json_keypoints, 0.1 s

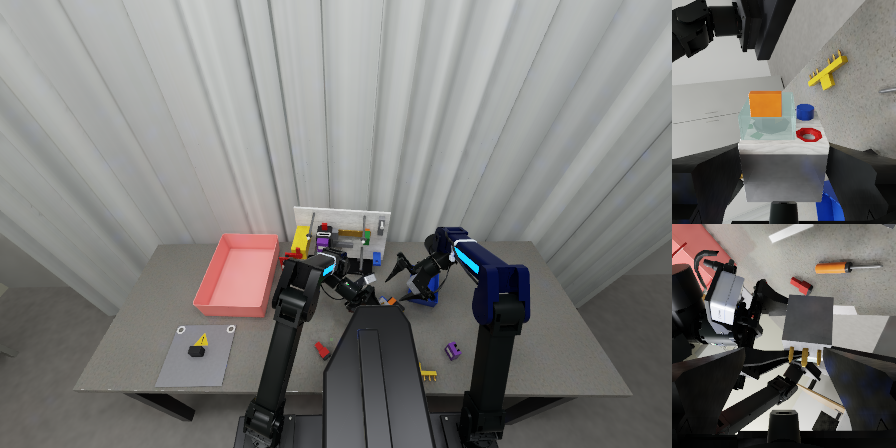R 347 -100 240, -23 77 -59, -60 -59 -54, 69. L 299 -42 182, -48 -78 -41, 25 32 -91, 62. Camera -105 74 996, 70 1 -72, -1 -100 -1
{"right": {"points": [374.2, -193.3, 311.3, 373.3, -74.2, 264.5, 319.8, -126.8, 216.4]}, "left": {"points": [356.5, 51.3, 231.3, 309.1, -28.4, 144.8, 288.5, -55.0, 219.7]}}

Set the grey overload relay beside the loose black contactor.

{"right": {"points": [371.0, -188.2, 303.9, 363.5, -70.8, 253.0, 308.6, -127.8, 209.6]}, "left": {"points": [356.8, 51.1, 231.5, 304.2, -35.3, 163.6, 293.9, -48.7, 201.4]}}
